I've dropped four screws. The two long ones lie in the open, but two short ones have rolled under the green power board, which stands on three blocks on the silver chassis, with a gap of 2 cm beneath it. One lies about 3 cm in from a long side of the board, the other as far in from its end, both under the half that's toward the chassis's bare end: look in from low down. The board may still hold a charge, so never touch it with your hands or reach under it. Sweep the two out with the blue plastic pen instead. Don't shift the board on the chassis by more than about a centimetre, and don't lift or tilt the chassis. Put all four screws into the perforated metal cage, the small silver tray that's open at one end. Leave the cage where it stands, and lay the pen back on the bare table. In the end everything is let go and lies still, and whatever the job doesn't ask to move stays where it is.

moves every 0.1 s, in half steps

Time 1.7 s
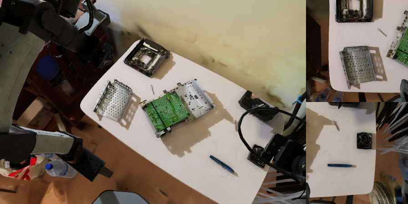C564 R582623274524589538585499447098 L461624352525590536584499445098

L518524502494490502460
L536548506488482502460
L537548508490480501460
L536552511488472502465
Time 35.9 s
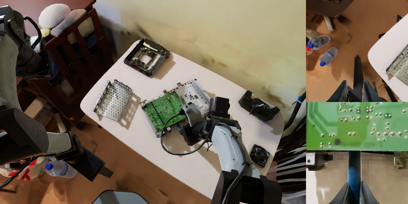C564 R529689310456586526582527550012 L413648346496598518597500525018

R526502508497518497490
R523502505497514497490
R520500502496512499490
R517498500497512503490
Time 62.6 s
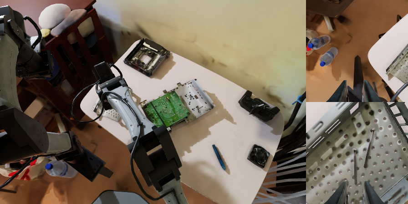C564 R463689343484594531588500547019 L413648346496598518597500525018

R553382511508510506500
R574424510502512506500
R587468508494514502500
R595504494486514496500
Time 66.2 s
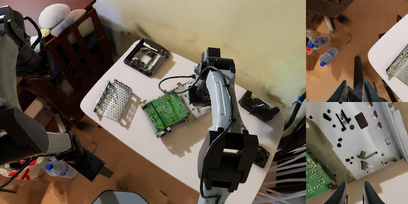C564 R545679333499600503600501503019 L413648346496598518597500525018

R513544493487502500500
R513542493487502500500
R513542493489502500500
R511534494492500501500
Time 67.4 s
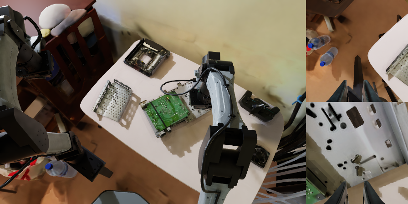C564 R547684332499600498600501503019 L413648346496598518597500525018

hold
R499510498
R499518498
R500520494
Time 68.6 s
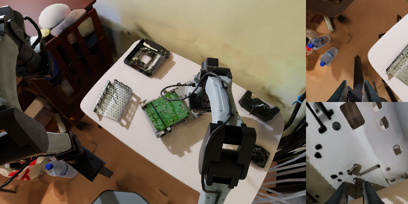C564 R547691330499600498600501503019 L413648346496598518597500525018

hold
hold
R499502498500500500481
R499502498500500500481
R499498496
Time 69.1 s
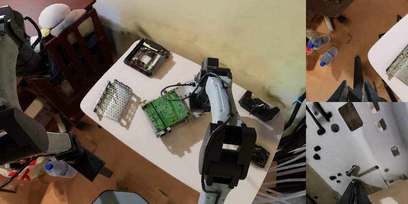C564 R548691331500600498600500503003 L413648346496598518597500525018

R499498496
hold
R499500496
hold
R497500497
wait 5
R499462498503498501498
R499424498507492502498
R473394507517486505498
R448362533534482505498
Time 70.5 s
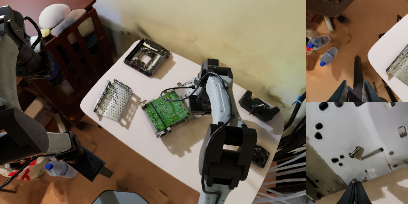C564 R547688327498600493600502506003 L413648346496598518597500525018

R424374544540482505498
R403402543536482506498
R396438534528484507498
R400462529524488507498
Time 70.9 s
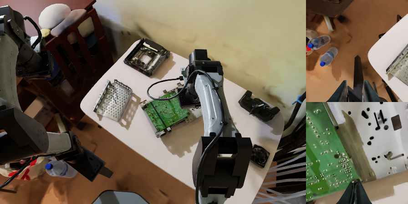C564 R534678332497600506599502517003 L413648346496598518597500525018

R404466521522492507498
R405462519522494507498
R401458520522494507498
R399456521522494509498
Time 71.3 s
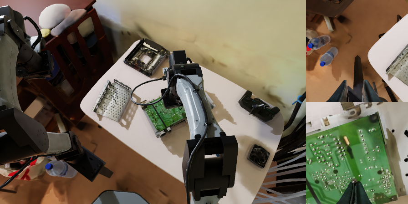C564 R519679334495599512597502524003 L413648346496598518597500525018

R403458519520494510498
R402460517520494510498
R400462518520494510498
R400462518520494508498
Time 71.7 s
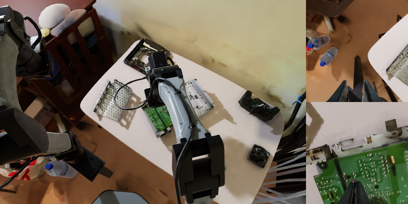C564 R505678335492598518595502530003 L413648346496598518597500525018

R400466518520494508498
R402468524520496508498
R403470526520496508498
R402472530520496508498
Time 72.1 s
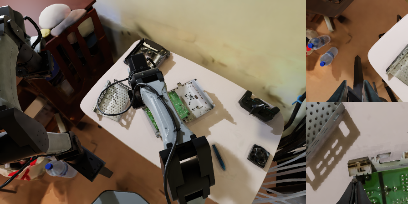C564 R490678336488597523593503536003 L413648346496598518597500525018

R401476532519494506498
R403476532519494506498
R401476532521494505498
R401474531522494507498
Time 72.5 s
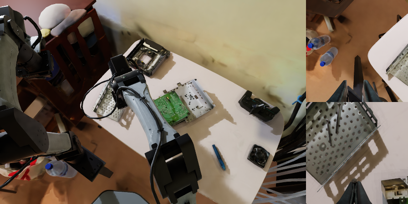C564 R476678338485595527591502542003 L413648346496598518597500525018

R401474531522496507498
R404488529519496506498
R408504528517496507498
R422508525515498505498
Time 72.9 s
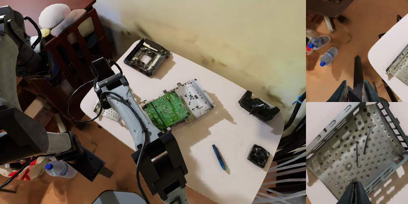C564 R463681340482593532588501547003 L413648346496598518597500525018

R443522520510500503498
R460526520508502504498
R469524519508502504498
R476514515508502504498
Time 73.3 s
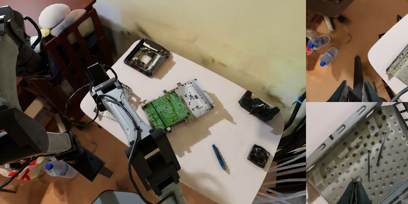C564 R458688342482593533588500548003 L413648346496598518597500525018

R480514509505502502498
R484518503
R485526501
R487526500
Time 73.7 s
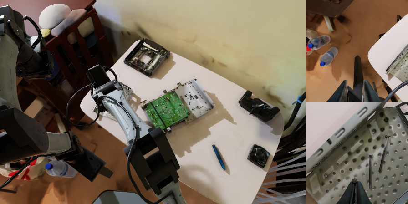C564 R458691342481592534588500548003 L413648346496598518597500525018

R485522501500502500498
R485518501
R484516503
R484514503
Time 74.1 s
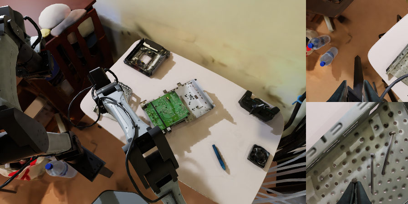C564 R458695342482593533588500548003 L413648346496598518597500525018

R485512501
R485508501
R485502501
R484500502502502499517
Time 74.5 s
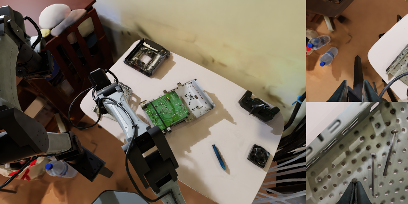C564 R458696342482593533588500548005 L413648346496598518597500525018

R484498503503502501517
R484498503503502501511
R485492505
R485492505
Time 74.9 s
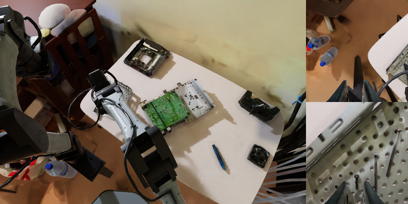C564 R457697342483593533588500547018 L413648346496598518597500525018

R489492504
R497492503
R501492504
R502492506
R502492506
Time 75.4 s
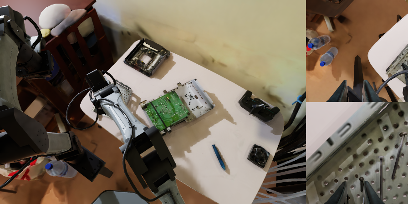C564 R456696342482592534588500547018 L413648346496598518597500525018

R501494504
hold
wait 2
R502466499503500501500
R502432499
